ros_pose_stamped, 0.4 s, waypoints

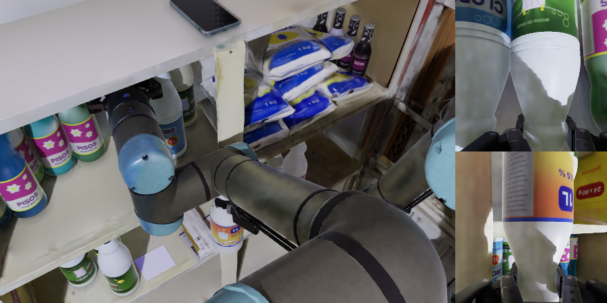R 437 187 41, 77 64 -7, -64 77 0, 43. L 681 280 217, 96 -20 -19, 20 98 0, 48. Camera 20 443 712, 57 -36 -74, -54 -84 0
right_pose: {position: {x: 0.4366, y: 0.1867, z: 0.0407}, orientation: {x: -0.248, y: 0.687, z: 0.234, w: 0.642}}
right_gripper: {position: 0.0433}
left_pose: {position: {x: 0.6807, y: 0.2801, z: 0.2174}, orientation: {x: 0.079, y: 0.766, z: -0.064, w: 0.635}}
left_gripper: {position: 0.0476}

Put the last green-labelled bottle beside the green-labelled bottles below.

right_pose: {position: {x: 0.4366, y: 0.1867, z: 0.0407}, orientation: {x: -0.247, y: 0.687, z: 0.233, w: 0.642}}
right_gripper: {position: 0.0040}
left_pose: {position: {x: 0.6797, y: 0.2802, z: 0.2205}, orientation: {x: 0.079, y: 0.763, z: -0.064, w: 0.639}}
left_gripper: {position: 0.0082}
